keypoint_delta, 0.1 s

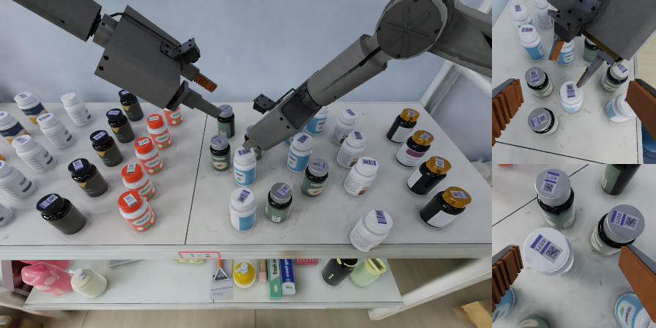R 25 320 359, -47 81 35, 60 0 80, 63. L -58 214 334, 73 67 13, 17 0 -98, 66. Base. Head 0 49. Camera 453, 0 75 66, 100 0 0

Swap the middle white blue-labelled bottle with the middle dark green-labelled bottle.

R511500503501499506498500498 L499510506500500500500500500 E500499
